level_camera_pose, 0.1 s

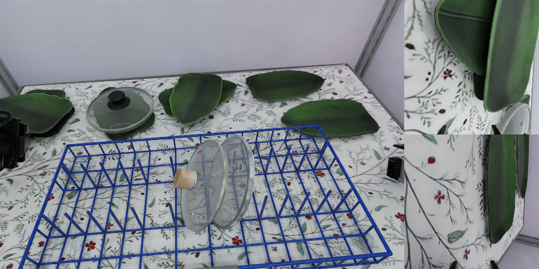R 419 443 347, -34 55 77, -3 -82 57, 27. L -431 423 392, -14 70 70, 9 -69 72, 36. Camera 486, -3 73 69, 100 3 0
R605611337466555577497418557027 L392606348486570570509431572036

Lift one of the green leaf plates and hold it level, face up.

R604609342464551579489414550027
